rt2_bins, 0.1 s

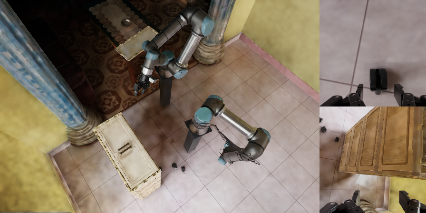R 361 -24 879, 52 33 -79, 75 27 61, 72. L -313 607 72, 0 0 -100, -92 -39 0, 57. Camera 540 727 2162, -19 -41 -89, -91 42 0

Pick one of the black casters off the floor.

0 128 128 128 128 128 128 45 128 128 124 128 128 128 94
